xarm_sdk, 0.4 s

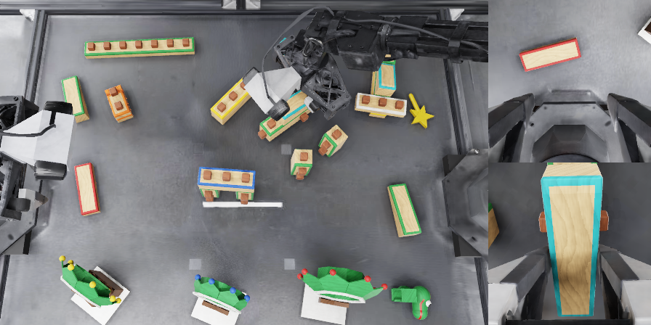R 193 -114 60, -2 -3 -100, 79 61 -3, 31. L -1 276 213, -1 -13 -99, -100 0 1, 56. Camera -156 -1 806, 29 0 -96, 0 -100 0
right.set_servo_cartesian([192.8, -113.8, 59.9, -178.1, 0.6, 127.5])
right.set_gripper_position(466)
left.set_servo_cartesian([-0.5, 276.5, 213.3, 179.5, -7.5, -90.2])
left.set_gripper_position(839)

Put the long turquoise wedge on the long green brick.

right.set_servo_cartesian([179.8, -55.1, 88.1, -178.8, 0.6, 133.7])
right.set_gripper_position(0)
left.set_servo_cartesian([-0.5, 276.5, 213.1, 179.5, -7.5, -90.2])
left.set_gripper_position(850)
